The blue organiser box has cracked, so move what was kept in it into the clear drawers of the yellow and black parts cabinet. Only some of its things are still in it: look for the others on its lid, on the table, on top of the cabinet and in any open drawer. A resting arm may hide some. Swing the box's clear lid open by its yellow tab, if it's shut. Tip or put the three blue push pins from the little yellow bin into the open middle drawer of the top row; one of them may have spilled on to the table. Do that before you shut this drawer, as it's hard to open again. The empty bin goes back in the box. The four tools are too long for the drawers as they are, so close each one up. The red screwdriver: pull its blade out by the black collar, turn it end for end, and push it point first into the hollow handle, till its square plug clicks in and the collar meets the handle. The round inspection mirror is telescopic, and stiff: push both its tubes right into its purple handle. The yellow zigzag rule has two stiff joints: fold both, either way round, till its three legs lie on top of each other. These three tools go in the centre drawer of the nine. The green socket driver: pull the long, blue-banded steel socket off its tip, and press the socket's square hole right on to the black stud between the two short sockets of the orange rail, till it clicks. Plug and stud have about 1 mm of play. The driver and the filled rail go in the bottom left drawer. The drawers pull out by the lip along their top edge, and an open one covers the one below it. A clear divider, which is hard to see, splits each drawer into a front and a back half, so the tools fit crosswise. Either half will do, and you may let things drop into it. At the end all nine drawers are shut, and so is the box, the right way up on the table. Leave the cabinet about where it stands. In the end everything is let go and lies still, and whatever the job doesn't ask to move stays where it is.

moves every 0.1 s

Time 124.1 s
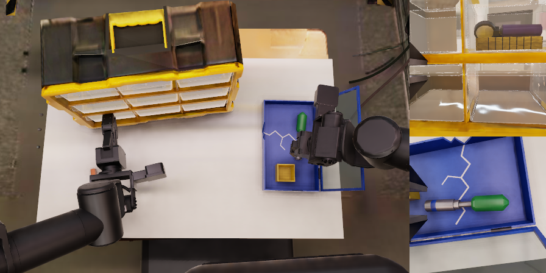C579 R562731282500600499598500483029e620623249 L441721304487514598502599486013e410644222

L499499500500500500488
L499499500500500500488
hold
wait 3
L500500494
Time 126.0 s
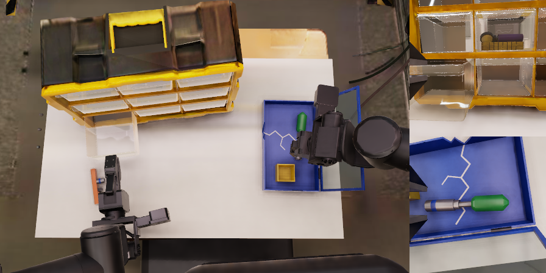C579 R562731282500600499598500483029e620623249 L444721278487514598502599486013e408644209

hold
hold
L501500500500500500517
L501500500500500500517
L501500500500500500514
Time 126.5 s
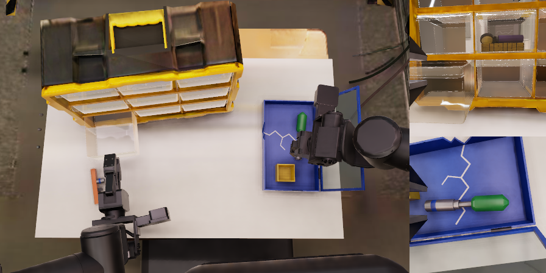C579 R562731282500600499598500483029e620623249 L444720279487514598502599486026e408644209

L501502499
L501502499
L500501499
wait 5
R500505500500499500506
R501510500501498500506
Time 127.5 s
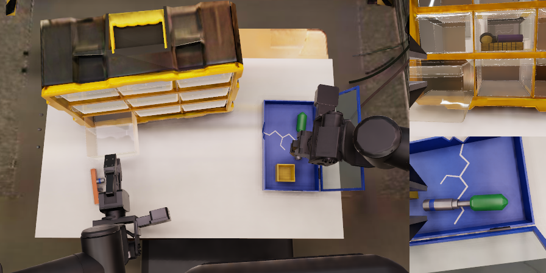C579 R562732283500600500599500483032e620624249 L444720278487514598502599486028e408644208

R501519499500497500505
R501526497499496500500
R500525498
R500521498
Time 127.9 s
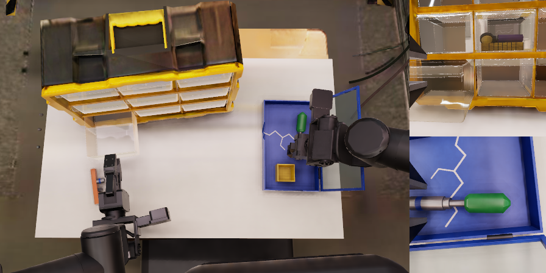C579 R563741283500600500599500487035e616627251 L444720278487514598502599486028e408644208

R499514498
R499509497
R499505498
R499502498
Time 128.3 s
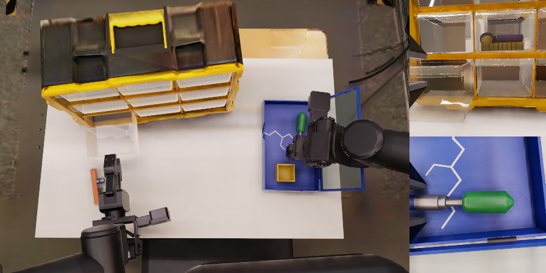C579 R563744283500600500599500487035e614628251 L444720278487514598502599486028e408644208

R498501499
R498501498
R498501498
R499501498
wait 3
